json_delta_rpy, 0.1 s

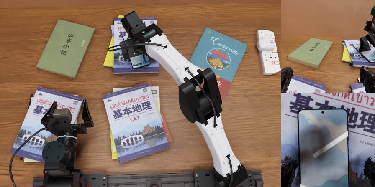R 511 29 58, 41 7 -91, 26 -97 4, 90. L 245 251 179, 99 1 -12, 1 -100 5, 90. Camera 32 35 897, 32 -1 -95, -3 -100 0

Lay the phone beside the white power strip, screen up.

{"right": {"position": {"x": 0.6, "y": 0.0, "z": -0.5}, "rotation": {"roll": -0.3, "pitch": 0.7, "yaw": 0.0}}}
